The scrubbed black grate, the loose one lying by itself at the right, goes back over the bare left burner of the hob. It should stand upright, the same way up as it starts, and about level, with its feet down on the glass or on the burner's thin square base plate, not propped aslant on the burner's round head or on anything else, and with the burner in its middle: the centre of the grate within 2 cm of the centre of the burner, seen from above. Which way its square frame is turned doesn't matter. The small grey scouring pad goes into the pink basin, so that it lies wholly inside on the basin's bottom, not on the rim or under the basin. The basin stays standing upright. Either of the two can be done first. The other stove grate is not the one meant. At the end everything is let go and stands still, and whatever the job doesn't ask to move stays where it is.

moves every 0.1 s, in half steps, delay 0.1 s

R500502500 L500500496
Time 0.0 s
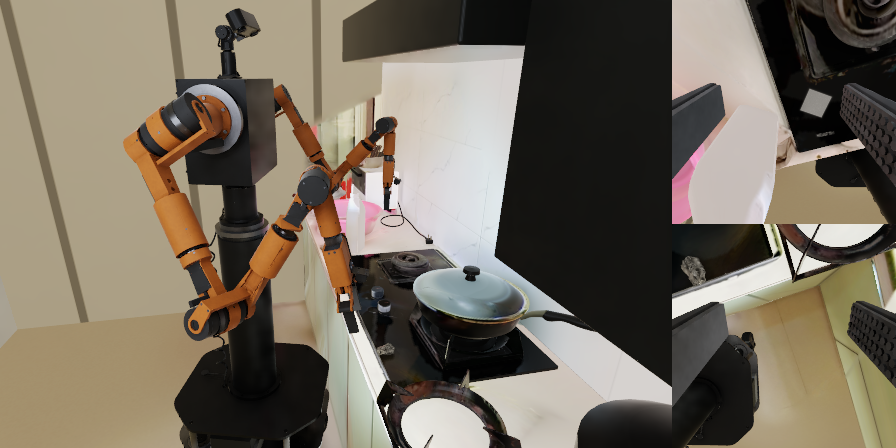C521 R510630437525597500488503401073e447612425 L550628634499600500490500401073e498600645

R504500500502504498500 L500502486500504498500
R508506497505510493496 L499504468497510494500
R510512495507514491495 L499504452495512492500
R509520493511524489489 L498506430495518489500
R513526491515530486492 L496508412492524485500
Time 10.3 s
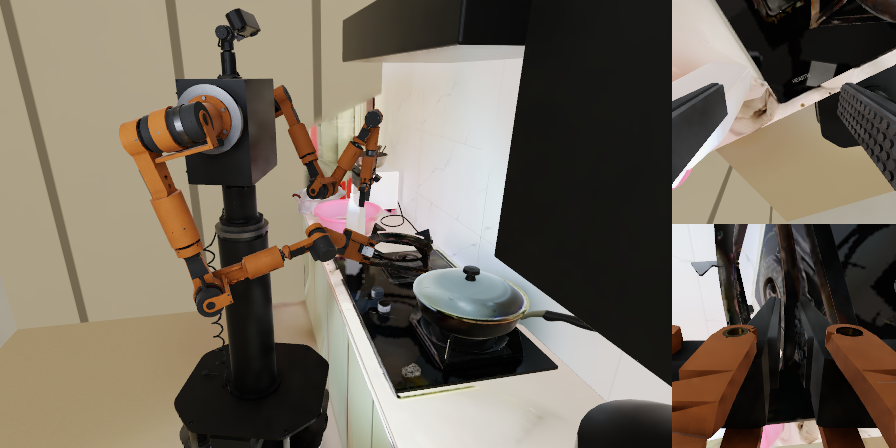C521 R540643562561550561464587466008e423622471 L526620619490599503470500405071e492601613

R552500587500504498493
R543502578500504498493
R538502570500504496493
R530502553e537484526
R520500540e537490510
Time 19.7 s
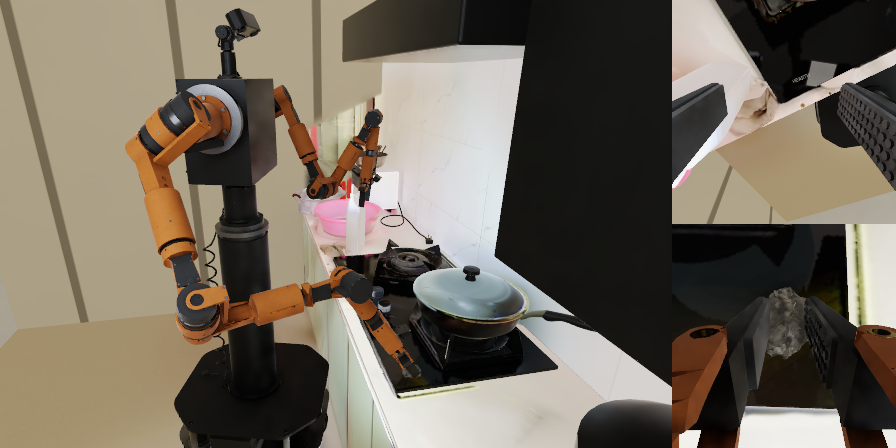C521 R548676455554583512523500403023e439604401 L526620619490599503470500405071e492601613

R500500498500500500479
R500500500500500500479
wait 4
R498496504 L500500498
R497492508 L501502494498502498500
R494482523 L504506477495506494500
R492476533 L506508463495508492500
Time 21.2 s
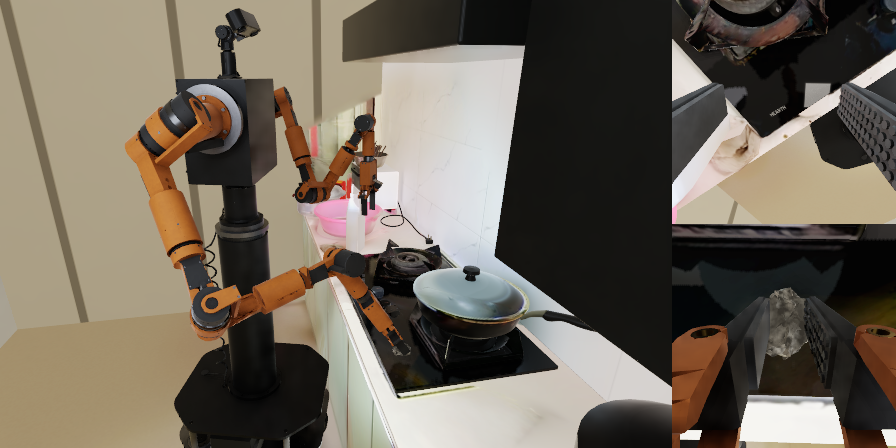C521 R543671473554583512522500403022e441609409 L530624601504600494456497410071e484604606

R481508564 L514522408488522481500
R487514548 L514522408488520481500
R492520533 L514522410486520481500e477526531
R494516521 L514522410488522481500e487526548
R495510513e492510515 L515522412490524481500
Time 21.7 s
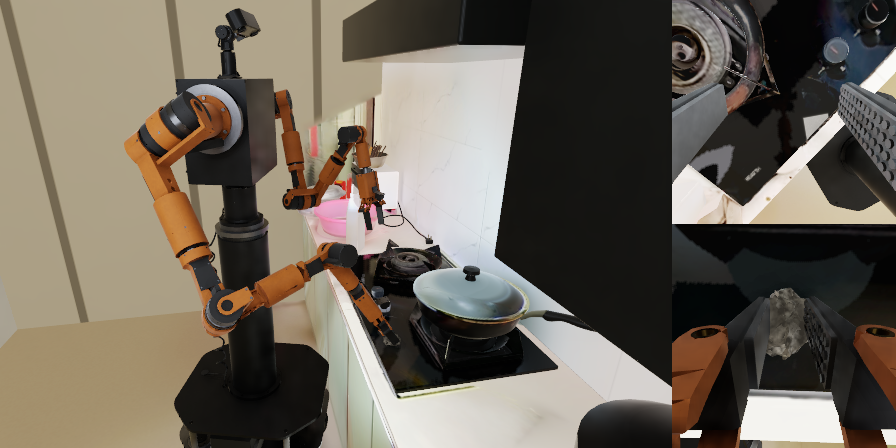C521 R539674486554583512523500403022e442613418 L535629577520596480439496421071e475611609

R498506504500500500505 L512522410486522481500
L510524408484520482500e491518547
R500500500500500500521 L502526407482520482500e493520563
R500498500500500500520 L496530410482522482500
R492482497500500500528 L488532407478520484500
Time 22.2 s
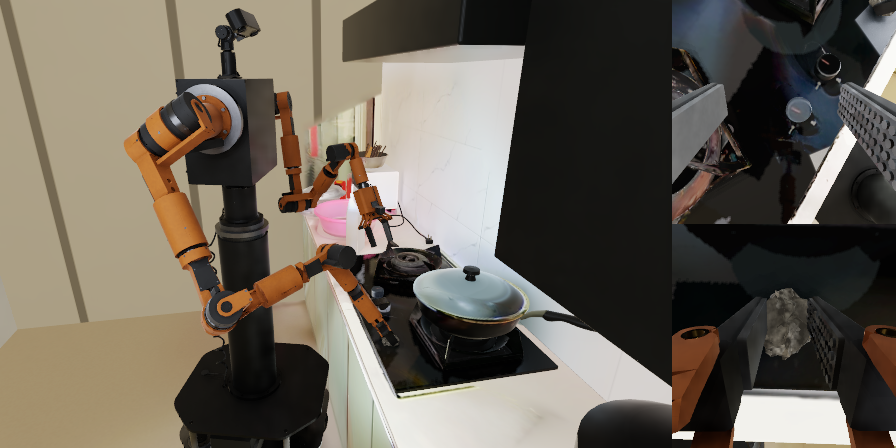C521 R539675487554583512522500403033e441614419 L539635552531587462424499435071e470616621

R485464494500500498516 L480534406474520483500e461522550
R476442484498500500510 L476534404472520483500e462520558
R470428481 L474536406472520483500
R480434464500500500505 L474536406474520485500
R490444447500500498505 L476538408474518485500
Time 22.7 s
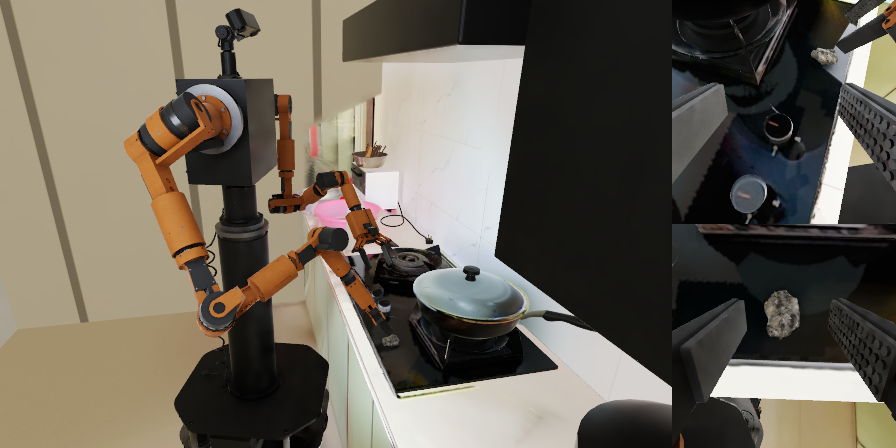C521 R533662484554583512523500403054e440612415 L534643526535569436413499451071e460621630

R504460423500500500510 L485540415479514488500
R514474406500500500508 L490544423483512492500
R517478400500502500512e470472445 L501542436489508493500
R516480404500502500508e471472451 L508542447494504497500
R511486434500502500508 L510532461
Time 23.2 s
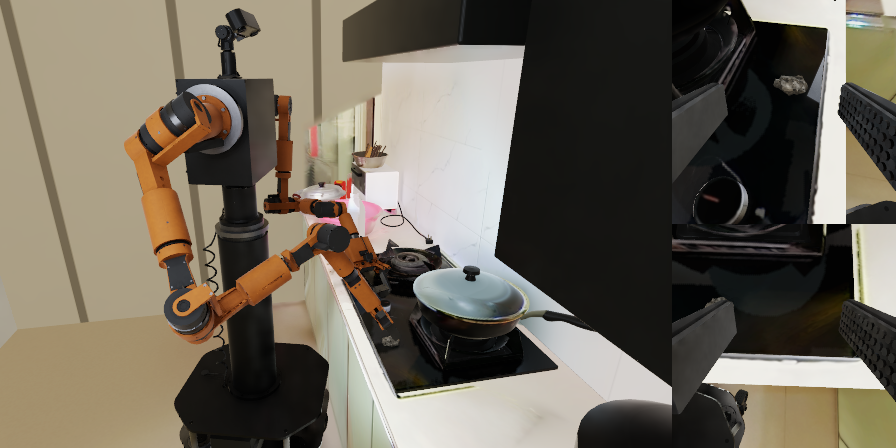C521 R536653462554583512523499403067e436605402 L531655506532555423408500462071e456622630

R508492459 L511524471
R502496484 L508514483
R499498494 L503506492
R500500500
hold
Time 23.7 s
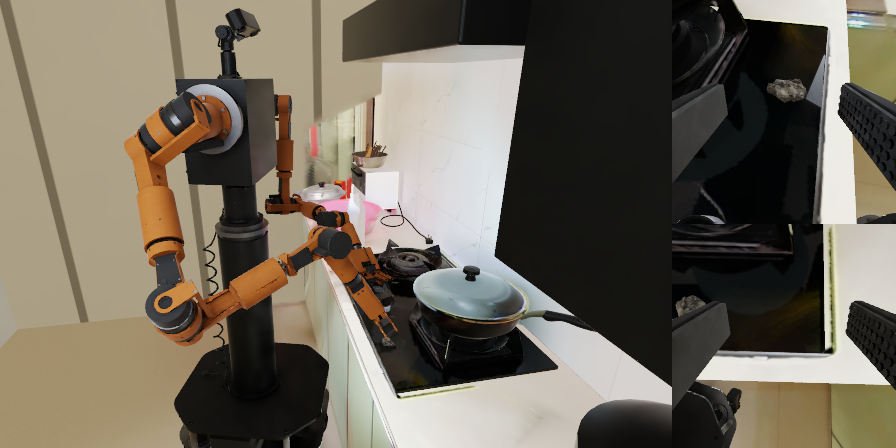C521 R536652455554583512522499403072e434602397 L533660501532555422407500462071e458621626

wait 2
L501504494
L503508490
L508520477
L510532465
L512536459
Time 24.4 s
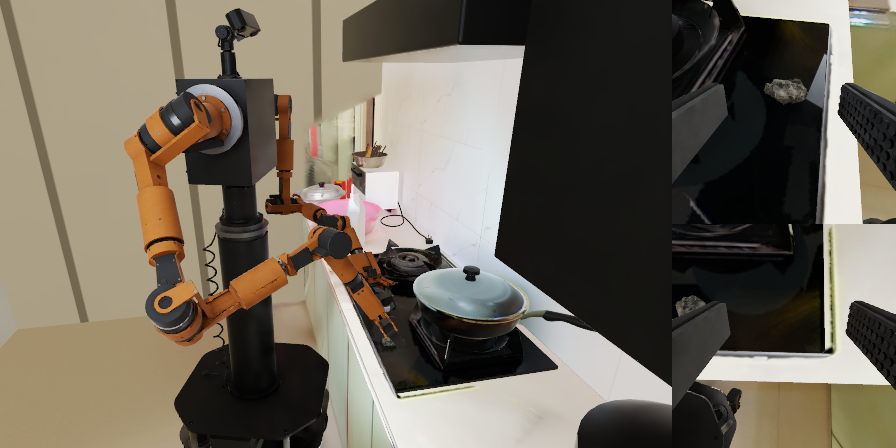C521 R536652455554583512522499403072e434602397 L534665496532555422407500462071e460620622

L513534456500502500500e535484470
L512530462e536484476
L513526468
L509520473500500500493
L510516477500500500493
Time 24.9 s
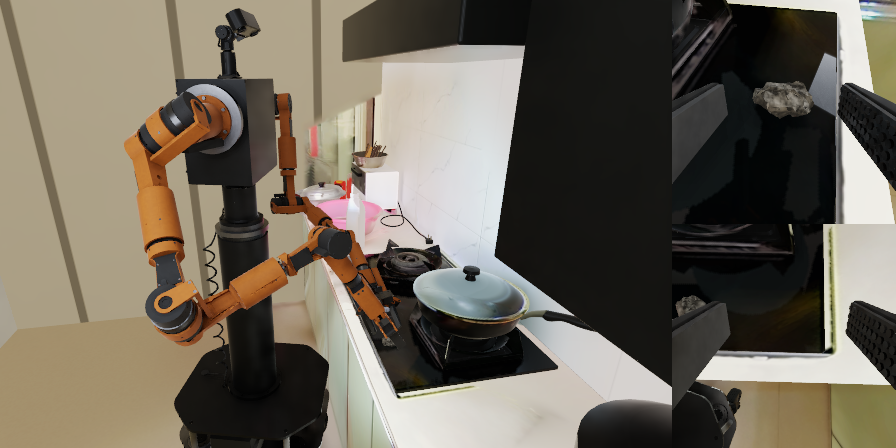C521 R536652455554583512522499403072e434602397 L537672488531555422407500463070e465617615

L506510483500500500493
L503504490
L502502496500500500460e512496503
L500500500500500500460e511498507
L500500500500502498460
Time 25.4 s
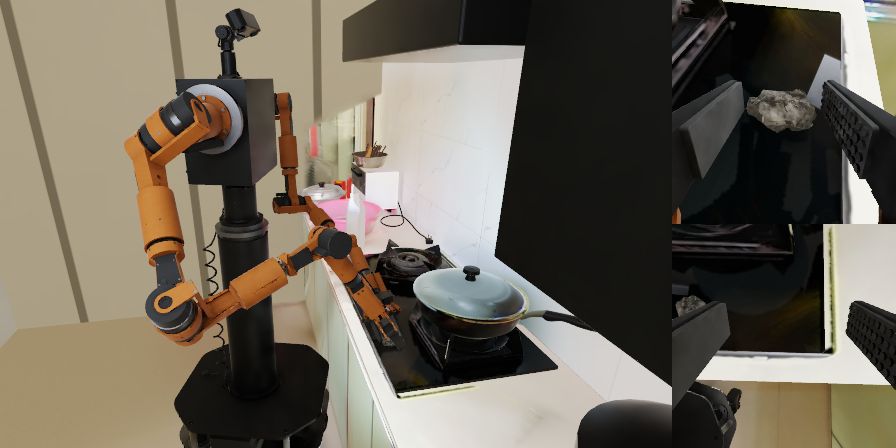C521 R536652455554583512522499403072e434602397 L538674485531555422407500463033e468615612

L500502500500500500468
L500502500500500500486
hold
hold
hold
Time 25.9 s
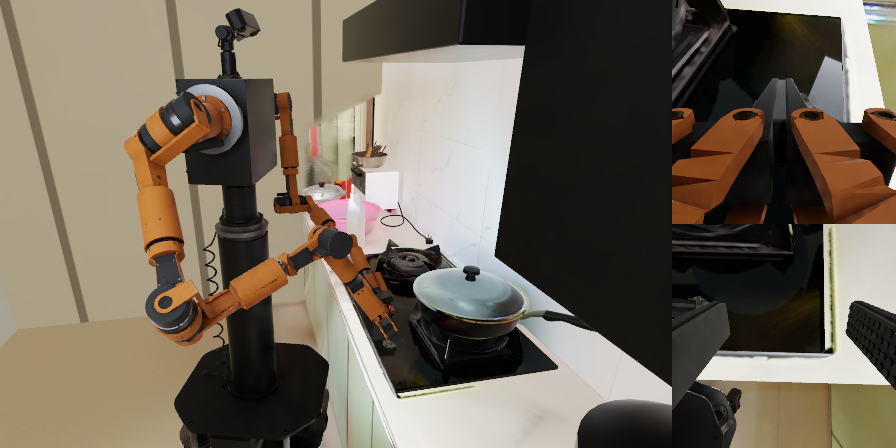C521 R536652455554583512522499403072e434602397 L539673484531554422407501463000e468615613

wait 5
L498496504500500500514
L495490509500500500508
L492484517500500500524
L490478523500500500517
L491480525500500500533
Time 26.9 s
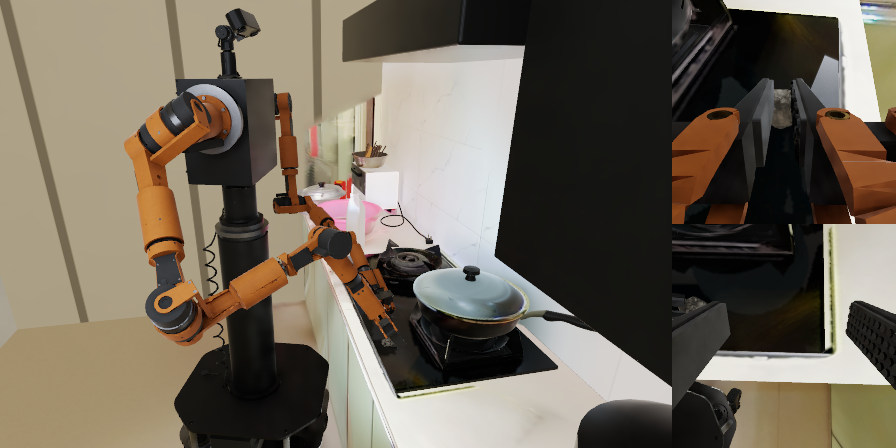C521 R536652455554583512522499403072e434602397 L538671487531554422407500463017e467616615

L491484525500500500523
L490486523500500500534
L490486523500500500523
L494490517500500500523
L495494513500500500511
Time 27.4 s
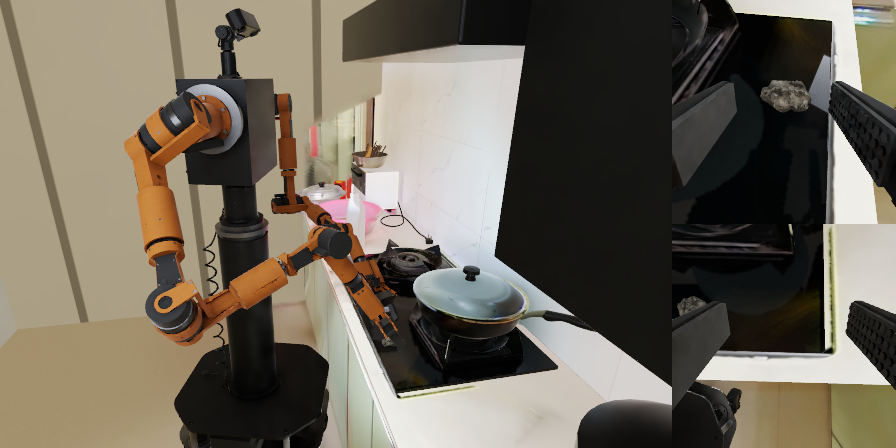C521 R536652455554583512522499403072e434602397 L535667493531554422407500463066e465619622

L497496506500500500507
hold
hold
hold
L503504494
L503510490
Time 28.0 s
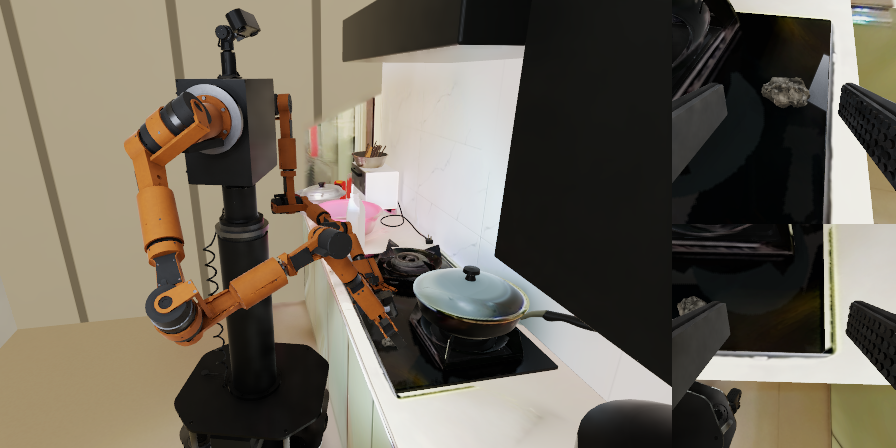C521 R536652455554583512522499403072e434602397 L534667494531555422407500463071e465619622

L507518475
L512528462
L514528460
L512526464
L511520471500500500496
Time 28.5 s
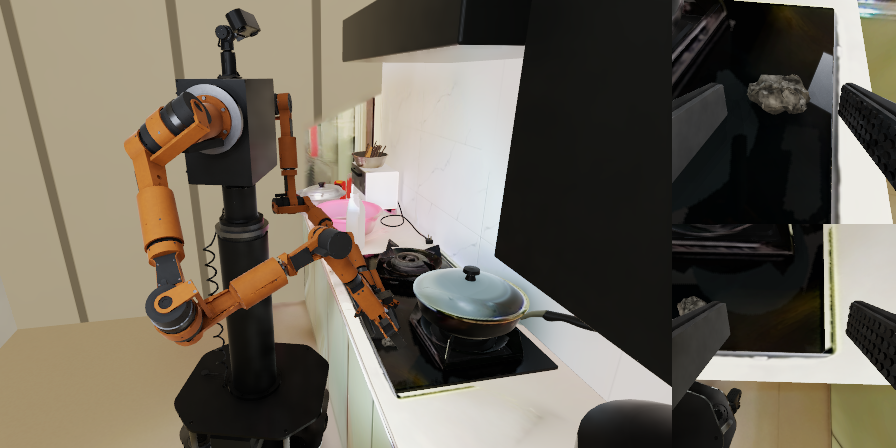C521 R536652455554583512522499403072e434602397 L536675486531555422407500464071e467616615

L509514475
L506508483
L505504489
L503502494500500500460
L502500498500500500460
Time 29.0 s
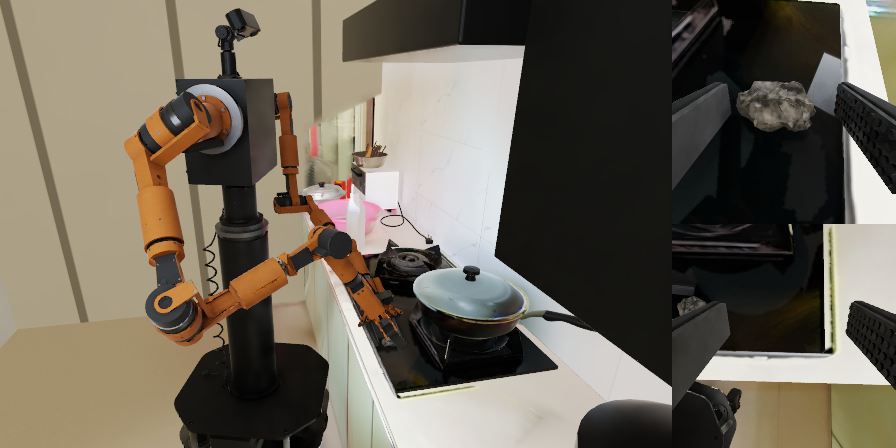C521 R536652455554583512522499403072e434602397 L538677482531554422407500464063e469614610

L500500500500500500460
L500498502500500498462
L498498502500500500464
L498500500500500500464
L500500500500500500464
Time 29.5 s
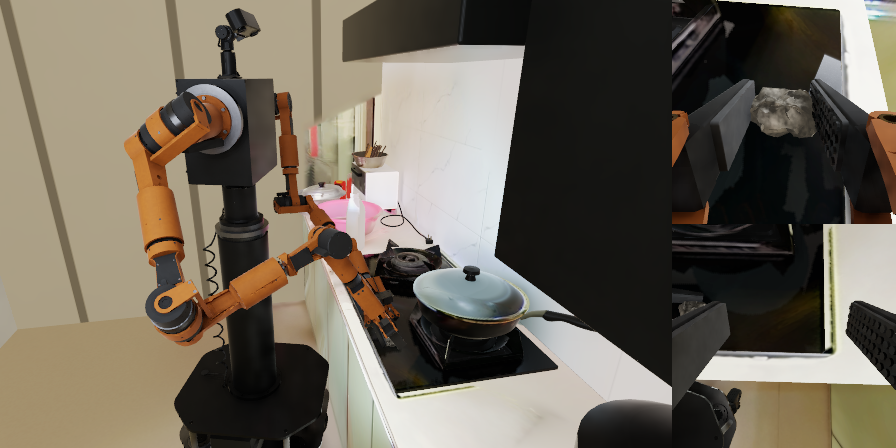C521 R536652455554583512522499403072e434602397 L538676482531554422407500463037e469614610

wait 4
L500498502
L498494504
L493484509
L492474515502500502490
L489458529504498502490
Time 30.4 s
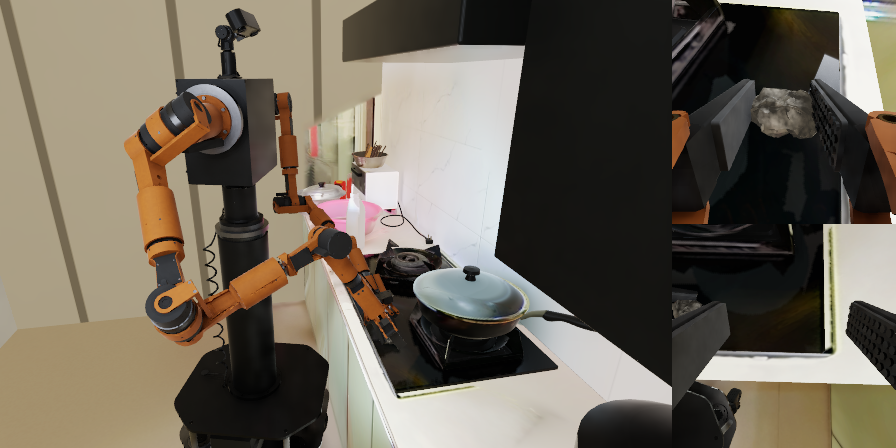C521 R536652455554583512522499403072e434602397 L537674484531555422407500463037e468615612

L486446538504498502490
L494444555506494503490e488516541
L505438568507488505490
L525438584509482505490
L538440592511476507490
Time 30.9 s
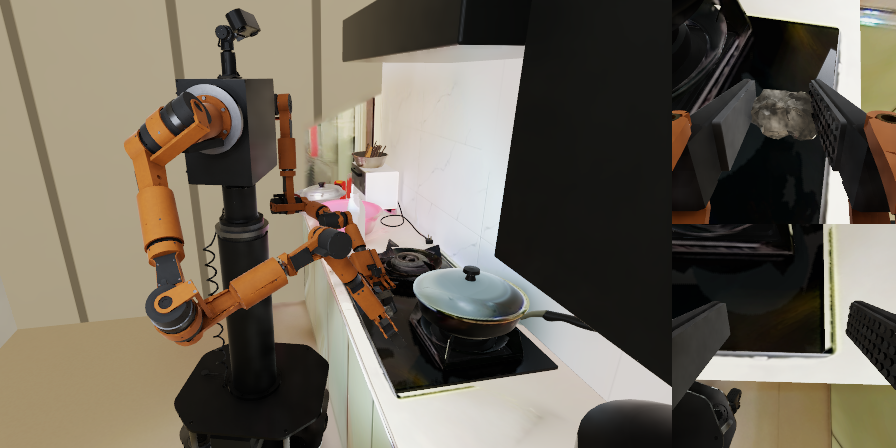C521 R536652455554583512522499403072e434602397 L537659497534560427410499457036e464618620

L551442603513472507490
L560442608511470507490
L563446614511468507490e530494521
L563448614511468507490e543490526
L559454618511470507490
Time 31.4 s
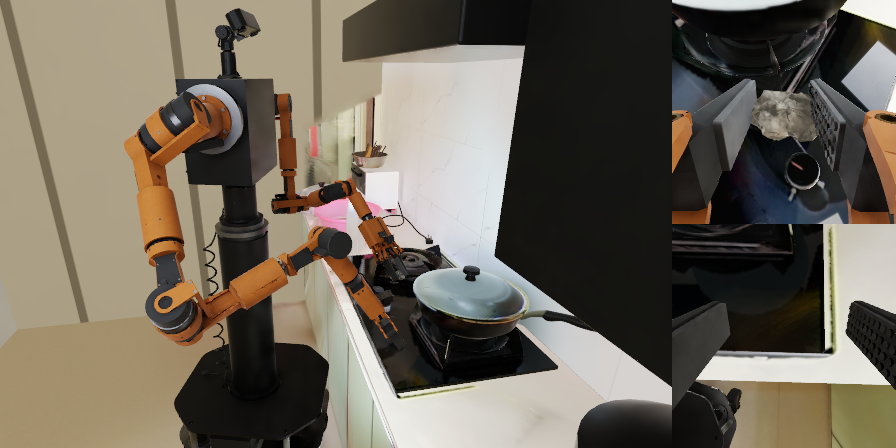C521 R536652455554583512522499403072e434602397 L551645526546570445425498434030e465619624

L554460623509470507477
L548470628507470505500
L544474630505472506500e532492551
L500500500500500500500
L500500500500500500500
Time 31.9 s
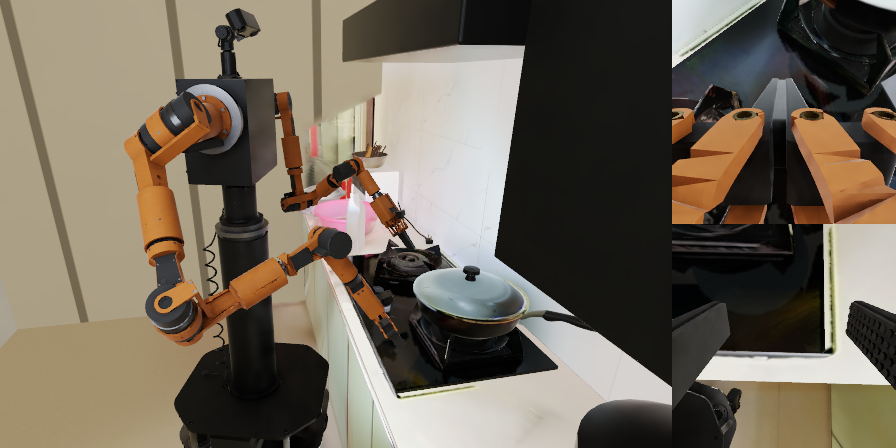C521 R536652455554583512522499403072e434602397 L563637554554575462443500418000e472617631

L503496526498494504500
L508496521
hold
Le493502493
Le493502493
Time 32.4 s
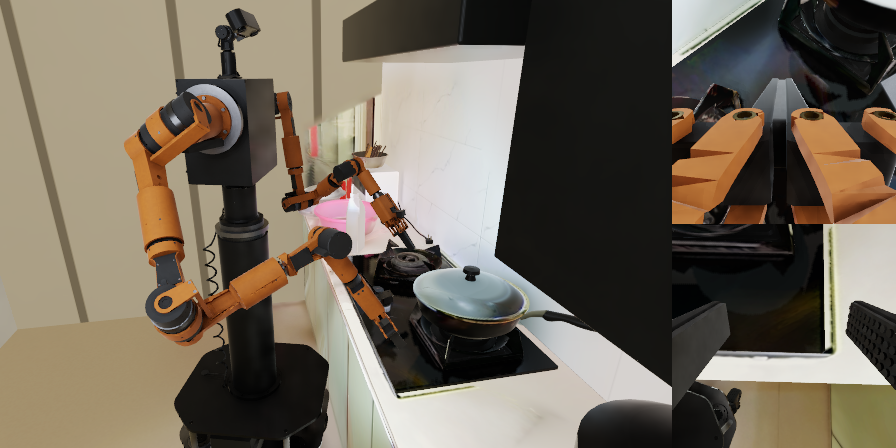C521 R536652455554583512522499403072e434602397 L563636555553576462443499418000e473617632

hold
hold
hold
L496504498504502502514
L491508495504502504507
L479526488511508511519
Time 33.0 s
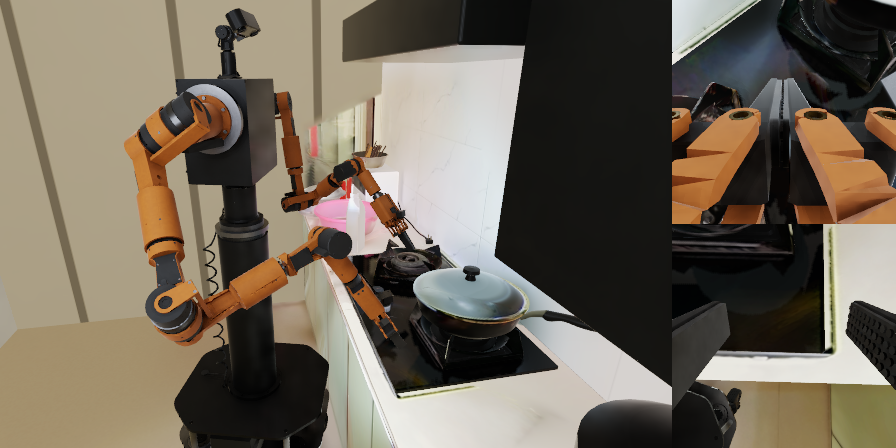C521 R536652455554583512522499403072e434602397 L562637555552577463443499418008e475616630

L468540479518514518512e545478489
L459546474523518524529e558470482
L457550472527520525522
L457550471527520525533
L457550471525518525521
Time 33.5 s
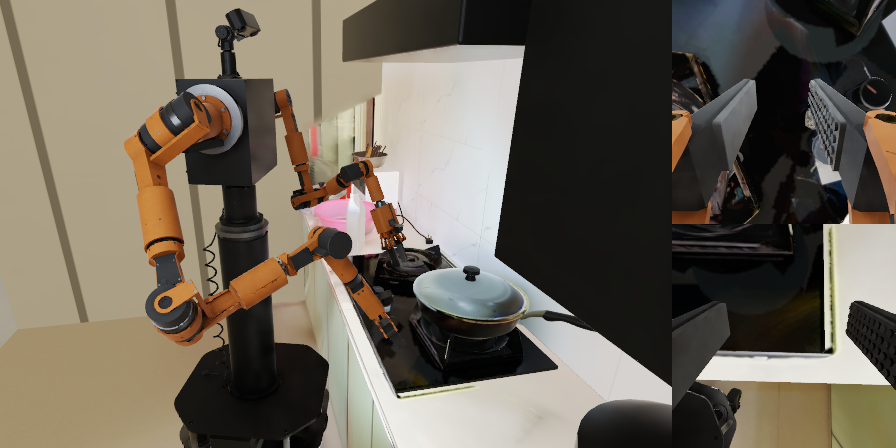C521 R536652455554583512522499403072e434602397 L551651549529593475431502428044e485610624

L463550476523516524521e546462465
L469550477520516520511e545460471
L480544486518514516507
L485540488514512515500
L491526491509508509500
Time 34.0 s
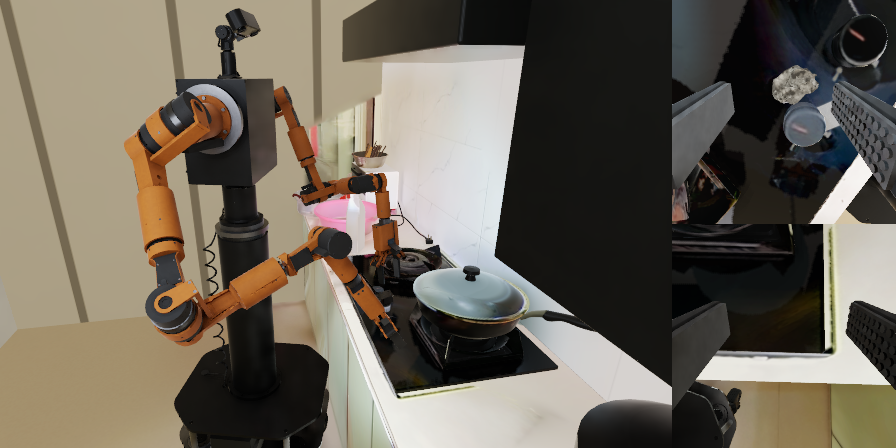C521 R536652455554583512522499403072e434602397 L543664545509599491421501438064e494602615

L495514494505504506500
L500504496e512490501
Le511494505
hold
hold
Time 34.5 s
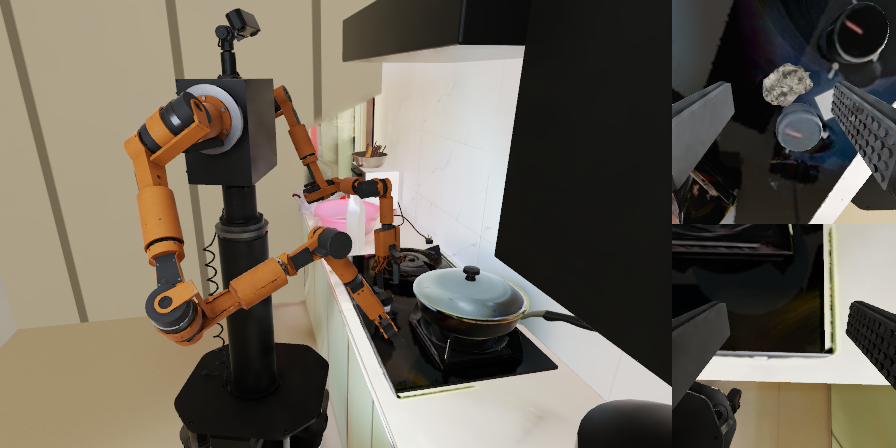C521 R536652455554583512522499403072e434602397 L543666544506600492420500440064e496599613

hold
L498506500
L496512498
L494524499
L494534499
L496540498
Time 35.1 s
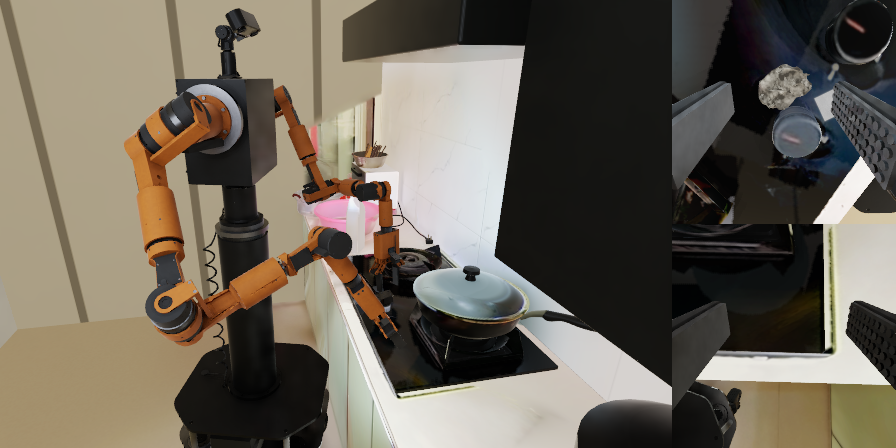C521 R536652455554583512522499403072e434602397 L542669543506599492420500440064e495600613

L500540496
L502536498
L502528498
L500518498
L500510498
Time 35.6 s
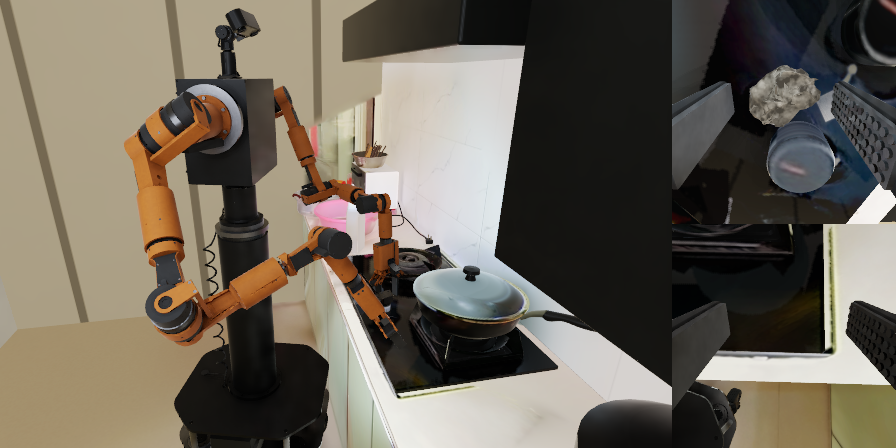C521 R536652455554583512522499403072e434602397 L542678543506600492420500440064e493601613

L500504498500500500495
L500502500500500500495
L500500500500500500495
L500500500500500500492
L500500500500500500492
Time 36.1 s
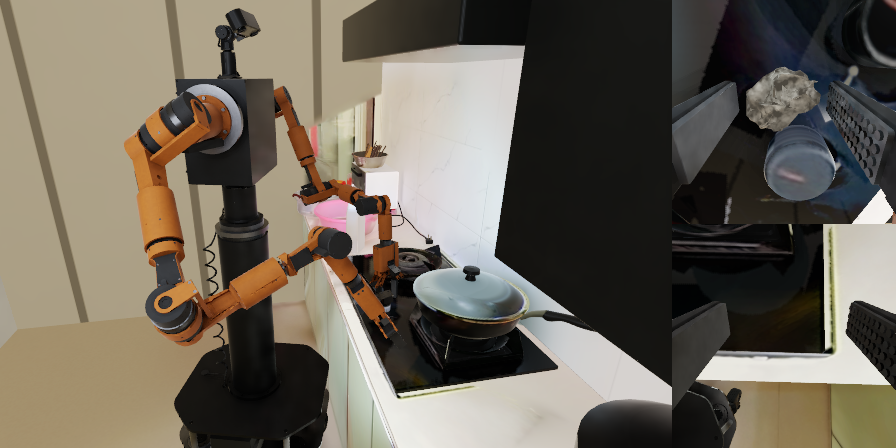C521 R536652455554583512522499403072e434602397 L542679543506600492420500440057e493601613

L500500500500500500492
L500500500500500500492
L500500500500500500492
L500500500500500500492
L500500500500500500492
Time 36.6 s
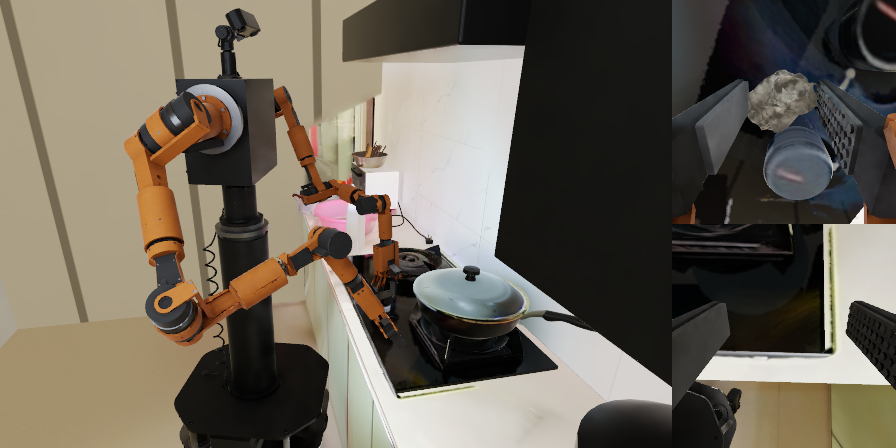C521 R536652455554583512522499403072e434602397 L543678542506599492420500440044e493601612

L500502500500500500495
L500500500500500500492
L496502500500500500492
L498498500500500500492
L494500501500500500492
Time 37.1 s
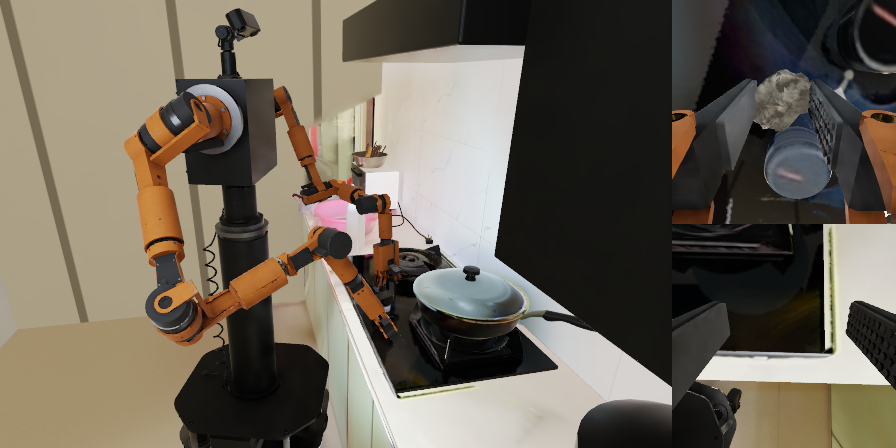C521 R536652455554583512522499403072e434602397 L543678542506599492420500440034e493601612

L496500500500500500492
L498500500500500500495
L500500500500500500506e508496503
Le508496503
hold
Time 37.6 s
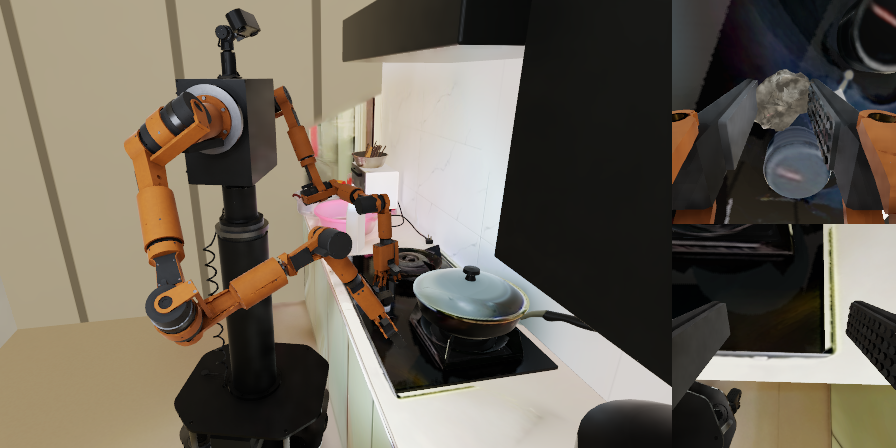C521 R536652455554583512522499403072e434602397 L543678542507599492420500440033e494601613

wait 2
L500496500
L502492500
L502484500
L502478498
L502482498
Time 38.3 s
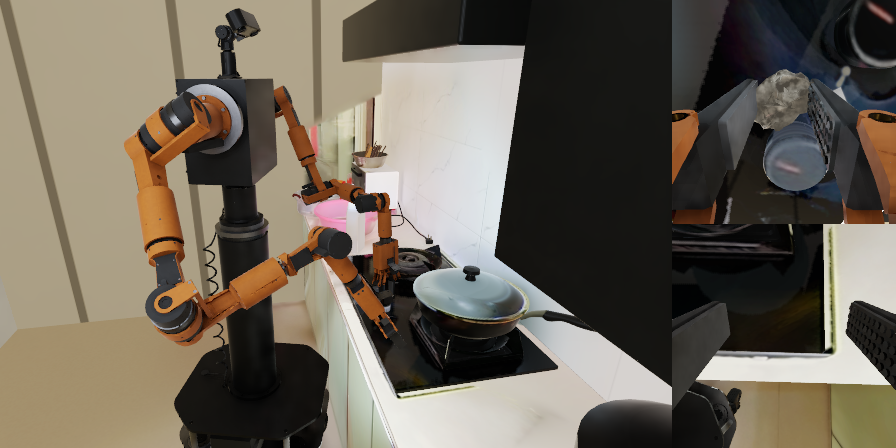C521 R536652455554583512522499403072e434602397 L542676543506599492420500440033e494601613

L502488498
L502494498
hold
hold
hold
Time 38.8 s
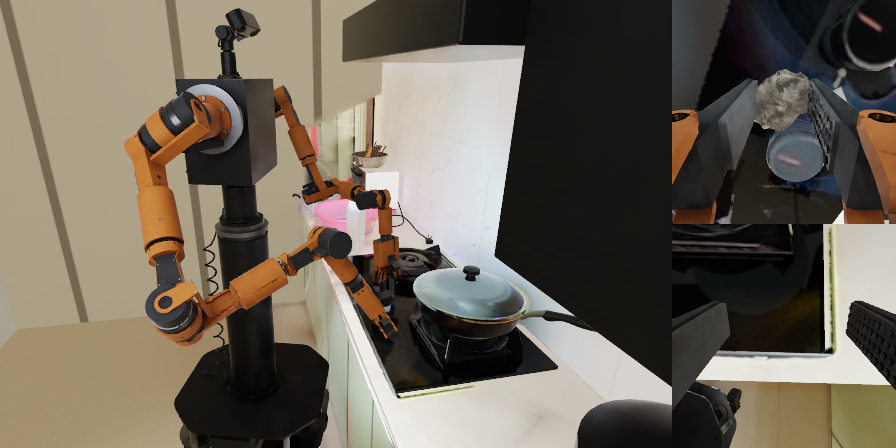C521 R536652455554583512522499403072e434602397 L543674542507599492420500440033e495600613

hold
L500496500
L498492500
L500478500502500502500
L500466502
L507450509500496500500
L510438517500494500500
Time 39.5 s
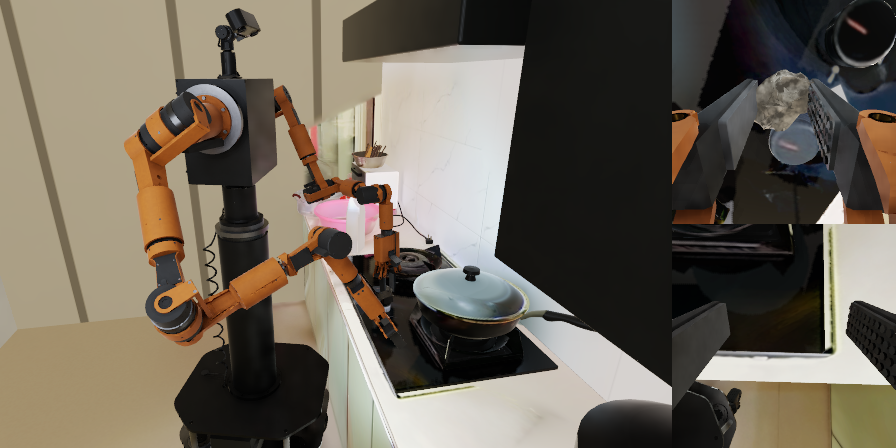C521 R536652455554583512522499403072e434602397 L543667543506600493421500439033e496599614

L522432538497488494500
L532432557493482489500
L545438584490476483500
L555444601488472479500e496524597
L560450612485468477500e485526604
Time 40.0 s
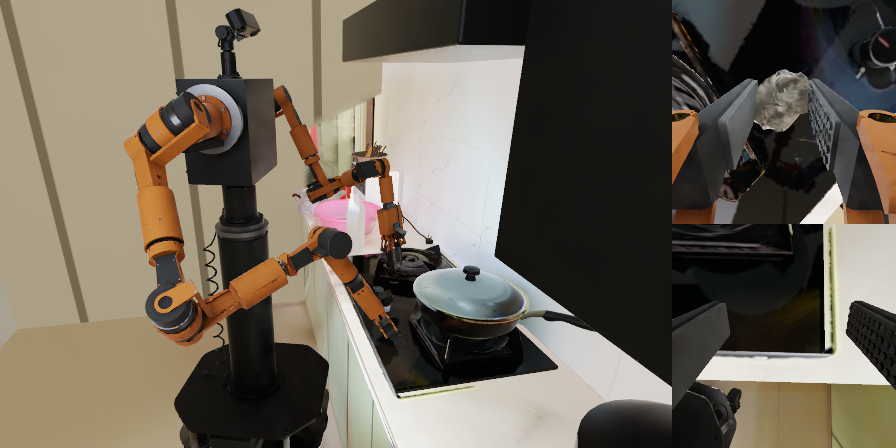C521 R536652455554583512522499403072e434602397 L551650557517598488431503427033e497601624

L563450618483466474500
L561450618483464474500
L561452620483464474500
L556456623485466477500
L548462626488466481500
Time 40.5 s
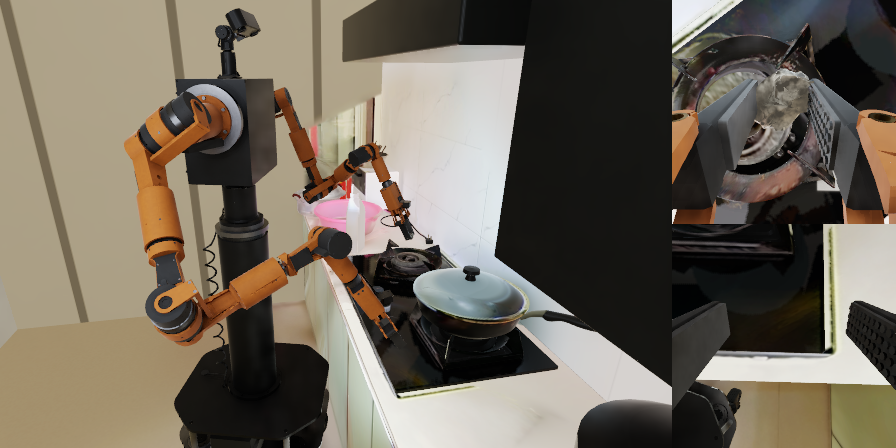C521 R536652455554583512522499403072e434602397 L567636587544588483459503409033e490607649

L534470629490468485500
L523478634493468491500
L511488638498468496500e463506546
L503492640500468500500e460520500
L497498641500470502500
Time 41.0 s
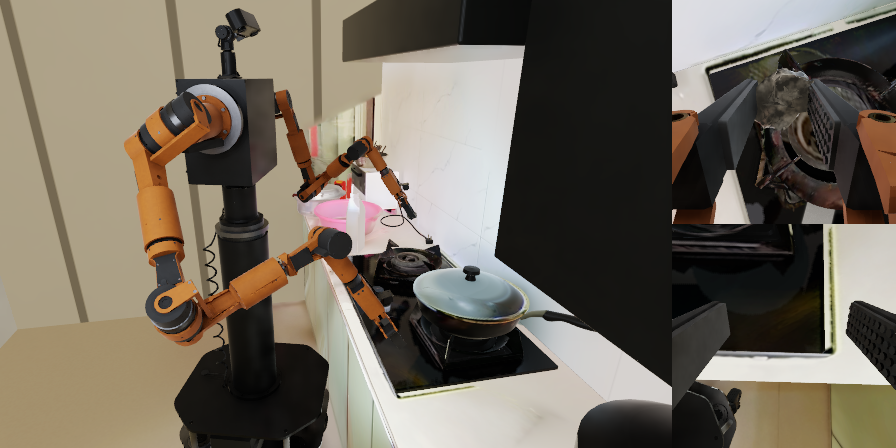C521 R536652455554583512522499403072e434602397 L575630623556583493488500401033e480610662

L491500638498468502500e463532401
L482502635496466504500e481514440
L476502633496468504500e494500503
L466502634499468506500
L456504634499468508500
